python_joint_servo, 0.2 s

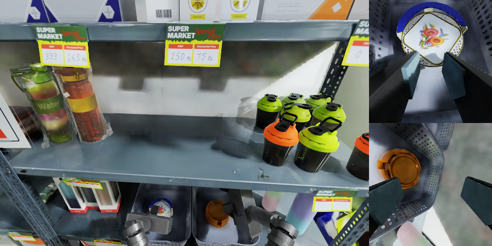R joints 118 -87 36 91 -6 -63 130, 512 -169 157, 73 29 -62, 58 21 79, 82. L joints -102 -103 149 -76 25 71 -55, 498 117 52, 59 -9 -81, -16 -99 -1, 30. Torso joints 144. Base. Camera 62 2 772, 87 0 -50, 0 -100 0
right.servo_j([2.064, -1.523, 0.623, 1.591, -0.108, -1.096, 2.274])
right.gripper.move(0.082)
left.servo_j([-1.787, -1.793, 2.606, -1.326, 0.439, 1.243, -0.959])
left.gripper.move(0.030)
torso.move(0.144)
base.move(0.000, 0.000, 0.000)

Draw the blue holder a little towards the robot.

left.servo_j([-1.790, -1.796, 2.606, -1.321, 0.438, 1.242, -0.959])
